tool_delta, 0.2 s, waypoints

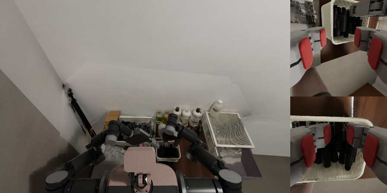R 196 1147 506, 9 100 -1, 100 -9 -1, 38. L 38 1041 446, 56 83 1, 83 -56 -2, 66. Camera 1223, -2 73 69, 100 2 0

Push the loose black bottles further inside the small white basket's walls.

R500500503500500500498 L499500501499500501496
